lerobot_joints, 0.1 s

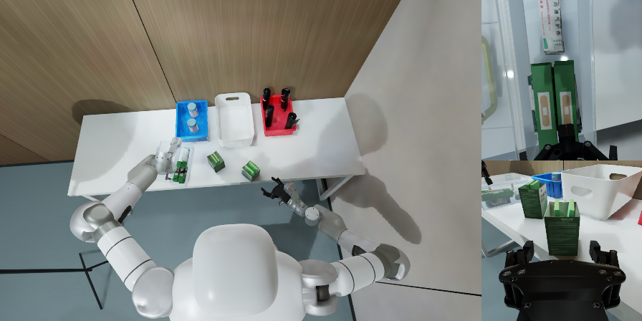R joints 26 64 -72 -95 53 -24 3, 432 -164 92, 71 66 -26, 68 -73 0, 71. L joints -90 42 113 -72 -125 48 24, 530 285 88, 22 -4 -98, -17 -99 0, 0. Camera 64 -21 1286, 39 -1 -92, -5 -100 -1
{"right_j1.pos": 25.7, "right_j2.pos": 64.1, "right_j3.pos": -71.7, "right_j4.pos": -94.8, "right_j5.pos": 53.3, "right_j6.pos": -24.5, "right_j7.pos": 3.0, "right_grip.pos": 100, "left_j1.pos": -90.5, "left_j2.pos": 42.2, "left_j3.pos": 113.3, "left_j4.pos": -71.9, "left_j5.pos": -124.9, "left_j6.pos": 48.4, "left_j7.pos": 23.9, "left_grip.pos": 0}

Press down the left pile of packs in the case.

{"right_j1.pos": 25.7, "right_j2.pos": 64.1, "right_j3.pos": -71.7, "right_j4.pos": -94.8, "right_j5.pos": 53.3, "right_j6.pos": -24.5, "right_j7.pos": 3.0, "right_grip.pos": 100, "left_j1.pos": -95.5, "left_j2.pos": 52.4, "left_j3.pos": 112.2, "left_j4.pos": -85.5, "left_j5.pos": -125.4, "left_j6.pos": 45.1, "left_j7.pos": 28.4, "left_grip.pos": 0}
